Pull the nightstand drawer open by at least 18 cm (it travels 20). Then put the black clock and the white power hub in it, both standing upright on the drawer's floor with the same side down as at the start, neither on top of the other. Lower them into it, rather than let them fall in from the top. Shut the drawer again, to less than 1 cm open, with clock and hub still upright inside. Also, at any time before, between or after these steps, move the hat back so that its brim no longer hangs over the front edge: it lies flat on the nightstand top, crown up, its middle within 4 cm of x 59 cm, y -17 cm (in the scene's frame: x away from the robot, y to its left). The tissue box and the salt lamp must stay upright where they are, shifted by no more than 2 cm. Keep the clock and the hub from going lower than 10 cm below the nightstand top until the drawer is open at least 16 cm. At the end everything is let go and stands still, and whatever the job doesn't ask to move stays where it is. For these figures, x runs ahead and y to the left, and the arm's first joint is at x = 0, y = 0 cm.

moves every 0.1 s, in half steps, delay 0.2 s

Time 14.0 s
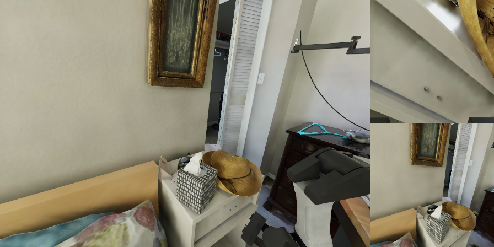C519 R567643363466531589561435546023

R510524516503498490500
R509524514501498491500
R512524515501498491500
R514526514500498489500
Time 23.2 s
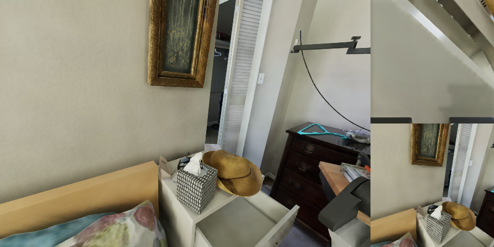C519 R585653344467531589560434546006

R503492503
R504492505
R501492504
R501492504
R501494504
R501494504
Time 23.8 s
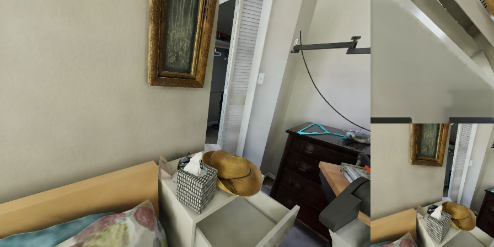C519 R585653343466532589559434546006

R501494504
R501494502
R501494502
R501494504503502501519
R501494504503502501519
R501494502503502501517
R490510495494500506500
R487510494494500506495
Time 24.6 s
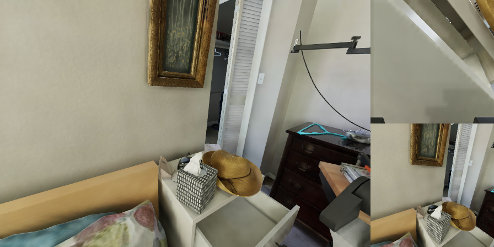C519 R586651344468529590557430543029

R490508495496500508500
R490508497496500506500
R492506496496500506500
R480486479489502504500
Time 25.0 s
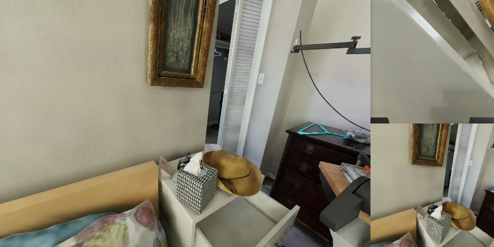C519 R586651344468529590557430543024

R468466463480502505500
R465434455465504504500
R471408453455506503500
R484408461441504508500
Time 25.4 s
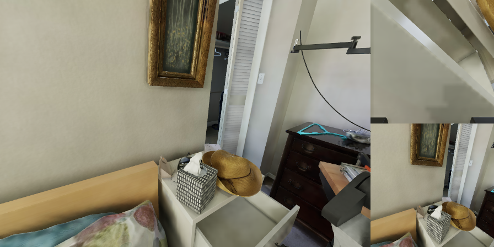C519 R584644343470530590558431543024

R493420467431504509500
R502428489430502512500
R499432504431500516500
R488436525440496521500
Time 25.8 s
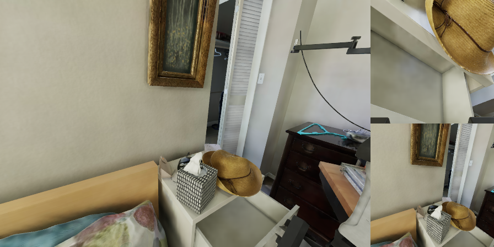C519 R584620343472541587564441549024

R468438537446490527500
R456436545454486531500
R450432549456480532500
R442426552461476535500
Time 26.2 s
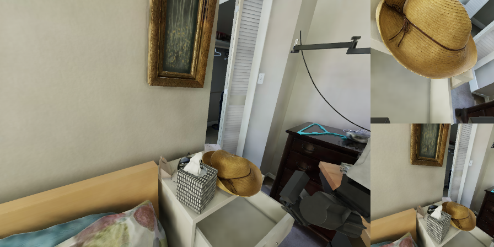C519 R590605356477551582574454550024

R440424557463472534500
R439432562465470533500
R442442565467468533500
R440462557469464528500
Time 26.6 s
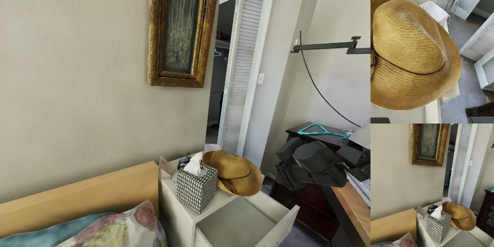C519 R590589372473554579582470548024

R433472551475462526500
R430478542477460525500
R431484545481460526500
R431488552483460525500
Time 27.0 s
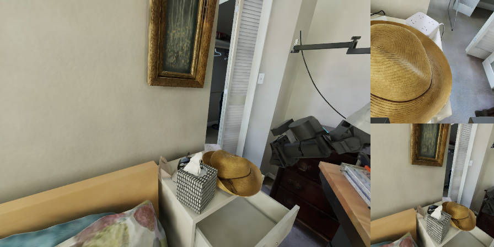C519 R590583387469558576584480550024

R431494558485460524500
R431498533487462524500
R427498534490462525500
R426498543492464526500
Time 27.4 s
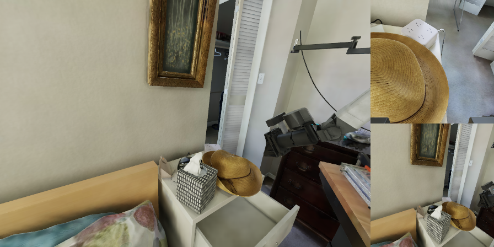C519 R590583399465559572584486552024

R425498564494464530500
R430490554495468529500
R430488554498466530500
R422490555498464530500
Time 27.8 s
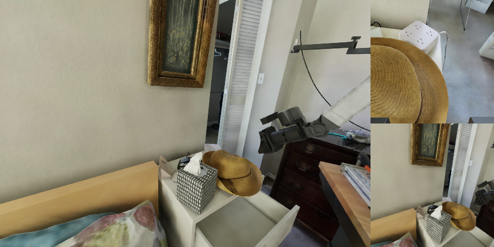C519 R590585409462560570583490554024

R420494568498464530500
R427492551497468529500
R422494549499468526500
R410500546498468524500
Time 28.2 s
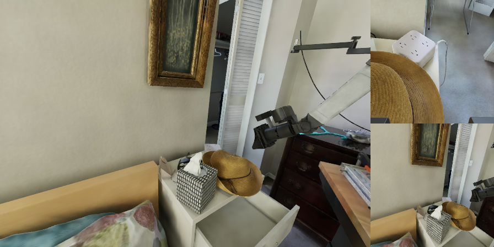C519 R587586421457559569582494556024

R401506556498468524500
R395514550497470520500
R396522543493472517500
R396526535493472515500
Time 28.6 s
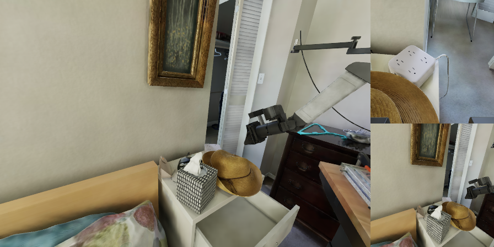C519 R579586432453555569581496558024

R409524517492472513500
R415526506490474514500
R417524499490474514500
R415524498490474514500
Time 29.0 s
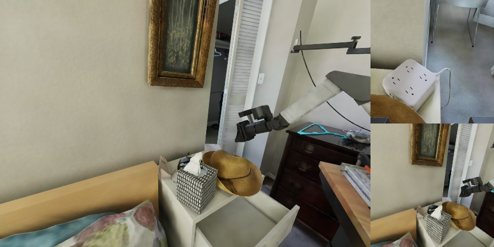C519 R573589442453554570581496558024

R419522492492474513500
R426520488490474514500
R431520486490474514500
R434518487490476514500
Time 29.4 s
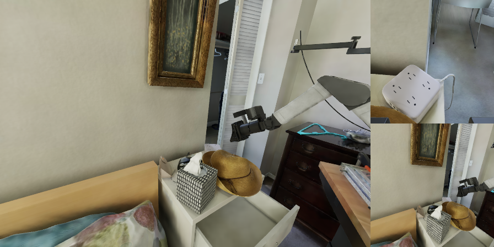C519 R567591445452554569580496559024

R435518485492476513500
R435518483492476513500
R435518483492476513500
R438516481492476513500
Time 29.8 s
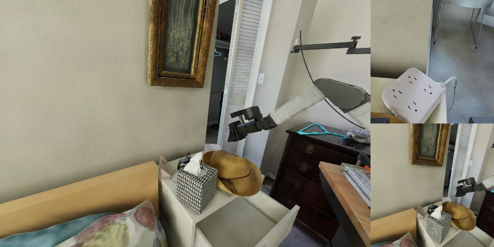C519 R565592447452554569580496560024

R444514479492478513500
R450512477492478513500
R449512475493478515500
R449512475493478515500
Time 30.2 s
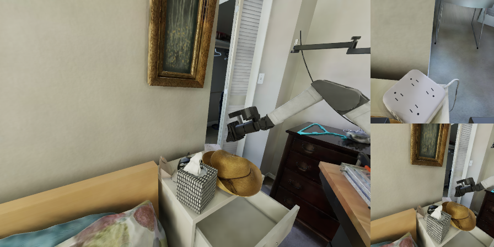C519 R564592448452555568580496560024

R449512475493478515500
R452508477493478515500
R457500481495480515500
R464490487496482514500
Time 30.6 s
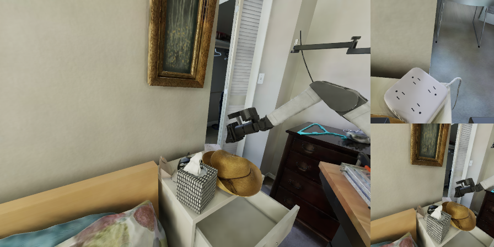C519 R562595447450556566579498561024

R472486493500486511500
R481488494501490508500
R490494495499492504500
R496500495
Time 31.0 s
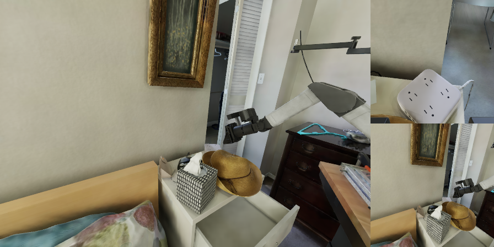C519 R558594446443553563575503566024

R501502497
R504504499
R506504500
R506504500
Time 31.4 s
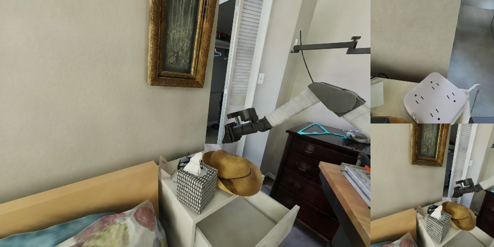C519 R556593445441553561574504568024

R506504500
R506502500
R504502501
R504502501
R504502499
R482518515
R460532531
R443544543
R456544526
R457550517494502494500
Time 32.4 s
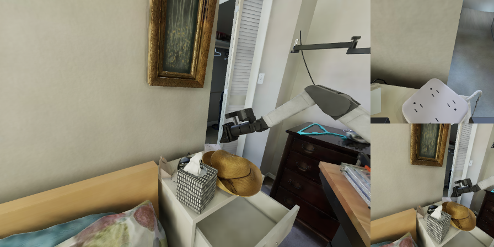C519 R551595451440550562573504568024

R460546518494502494500
R456542526494504496500
R466542518494504496500
R483538506492504494500
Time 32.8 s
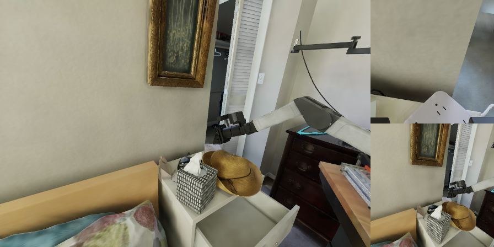C519 R543600456439550562573503568024

R495544498492502494500
R501544496492502494500
R499542496494502496500
R499534496494502496500
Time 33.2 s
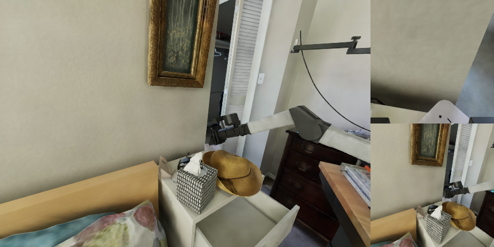C519 R540604458440551562573503568024

R501530496495502498500
R499526496
R497524499
R497526499
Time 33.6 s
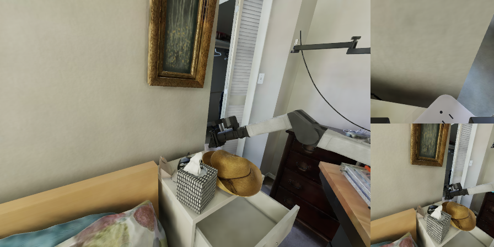C519 R540608458441553561573503568024

R499526496
R501522496
R501520496
R500520494
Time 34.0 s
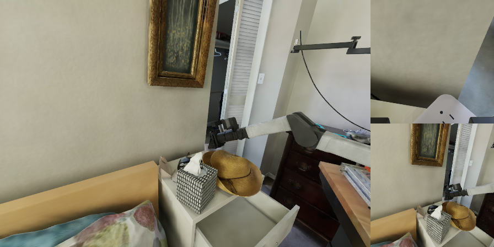C519 R540610458440552561573503568024

R502520493
R502520493
R502520493
R504520492
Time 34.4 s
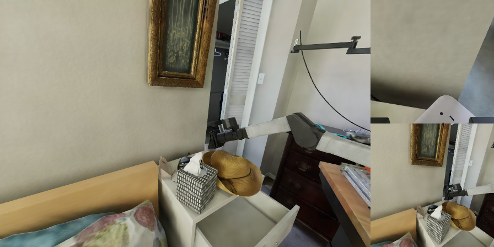C519 R540610459440551562573504568024

R503520490496502495500
R506520492496502495500
R504518492
R504518492
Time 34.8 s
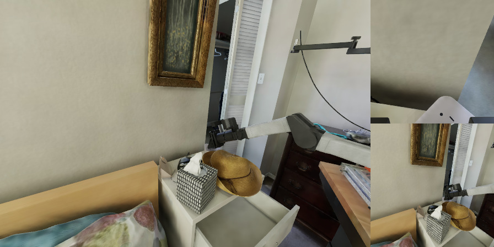C519 R539610459441551562574504567024

R506518492
R504518492
R504518492
R514516497
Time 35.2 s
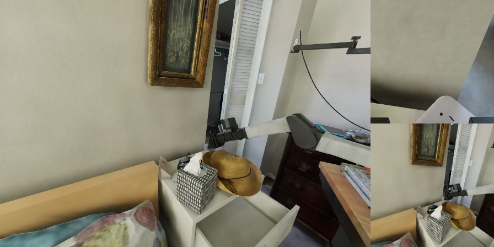C519 R539610459441551563574503567024

R522516503
R530516506
R537516510495498498500
R541516509494498496500
R549516513494498494500
R557516518494500494500
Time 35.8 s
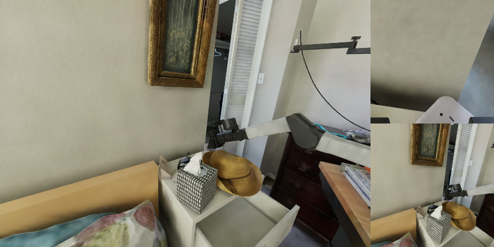C519 R539609459440549563574504567024

R562516521493502492500
R571514526492504490500
R578514530492504488500
R581514533492506488500
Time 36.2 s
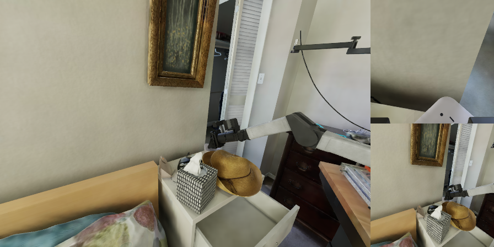C519 R540609459437548561571506570024

R581514533493508487500
R579514532493508487500
R576514529493508487500
R573514527494508489500
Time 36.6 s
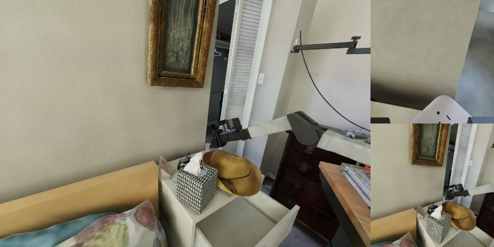C519 R543609461436548560571506570023

R573514527494508489500
R571514526495508487500
R568514525495510487500
R563512522495510487500
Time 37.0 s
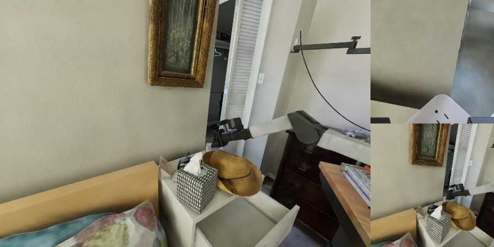C519 R546609462435548559570507571023

R560512519494510489500
R558512520494510489500
R558512520494510489500
R553512519494510489500
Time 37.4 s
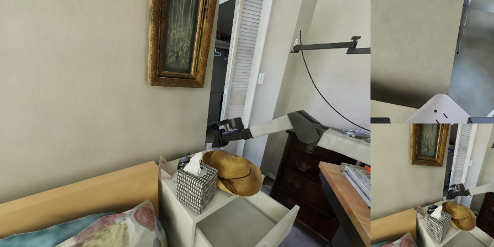C519 R547609463436549559570506571023

R541512513497508491500
R523512505497506492500
R505510496
R495510491
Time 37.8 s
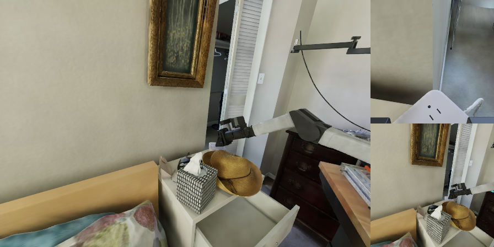C519 R554610466440552561573505568023

R495510491
R495510491
R495510491
R495510491
R495510491
R495510491
R495510491
R495510491
R497486492
R500462494
R501438496
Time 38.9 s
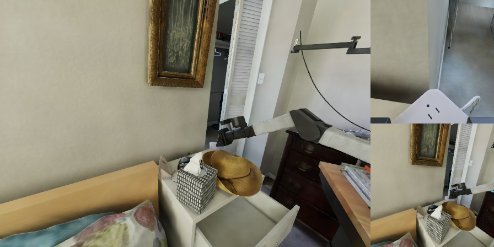C519 R554610466441552562574504567023

R494416500
R484416503505494507500
R474418509510492511500
R463416515514492516500
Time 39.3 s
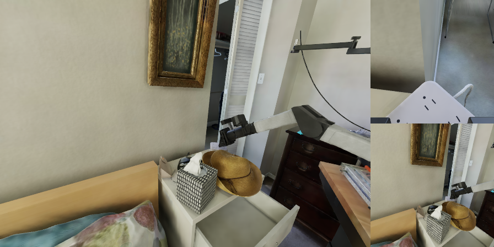C519 R559610464447561559576504565023

R457416517517492517500
R457416517517492517500
R457416517517492517500
R458418519517492517500
R460420520519492517500
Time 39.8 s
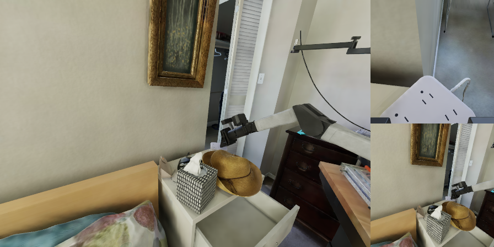C519 R560610463448562558576504565023

R460420520519492517500
R466428523518494515500
R474444522515496514500
R483466517512498509500
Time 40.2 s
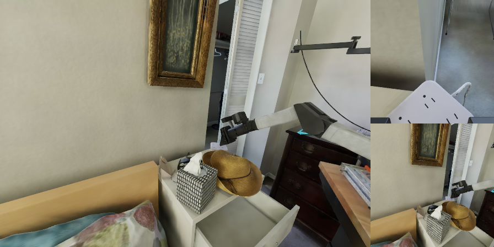C519 R558604464445559559575505566023

R491486510506500504500
R497500503
R498504501
R500508500
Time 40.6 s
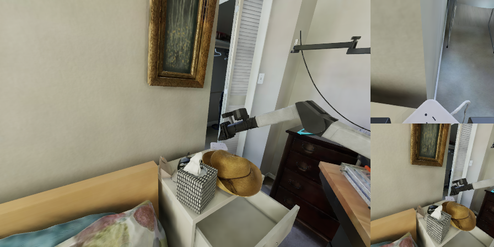C519 R556599467442554561574504567023

R501512497
R501512497
R502516495
R502516495
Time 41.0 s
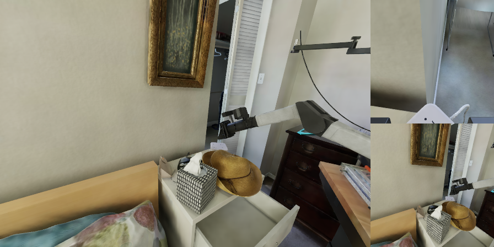C519 R556598467441553562574504567023

R502516495
R502516495
R502516495
R518506490489508512511
R535498484483516523511
R550486478476524534519
R549452487479528543511
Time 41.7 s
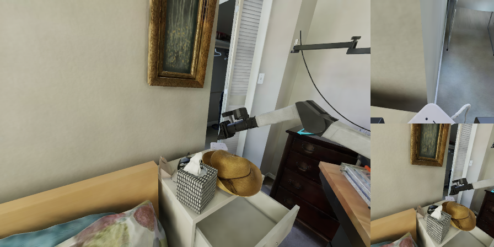C519 R557602464442555560576508565036

R547416507485530554521
R542400517490532556512
R537410515491530558517
R534432505486528558507
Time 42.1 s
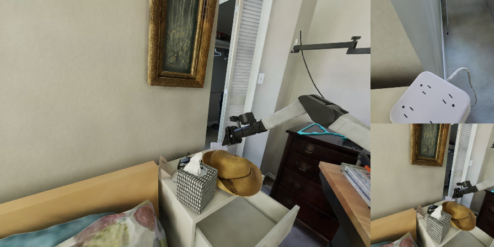C519 R566602460443555561582530549063

R531458498484524558507
R532478495482520557500
R533486497483518559500
R534486499483518561500
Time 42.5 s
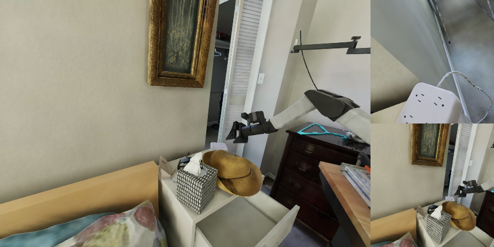C519 R572599460440547565578553533071

R532492500485518560500
R532506495483516561500
R533524491480514558500
R536542483476514557500
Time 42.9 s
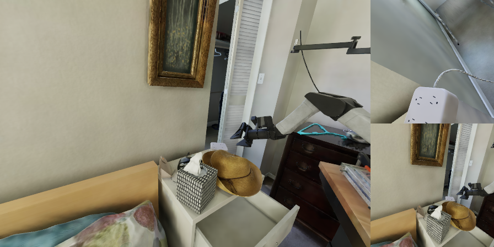C519 R578596461437535570563575520071

R535552479473514556500
R529550481473514556500
R516546484477510555500
R508538487477508550500
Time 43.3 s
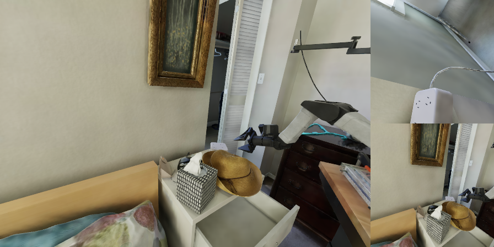C519 R583604460436527572543590505071

R501528491484504544500
R499514498487504536500
R499502504492502532500
R501500504494502525500
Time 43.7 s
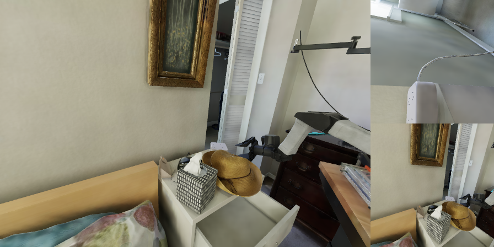C519 R583612458434522572524597492071

R502508499493502524500
R504516494492502520500
R504524492492500520500
R504522492493500515500
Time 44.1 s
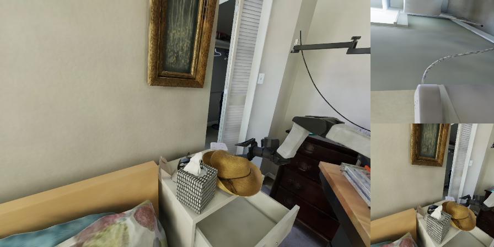C519 R582611459434517573513599490071

R504514494493500511500
R504506494496498508500
R505502496
R505502496
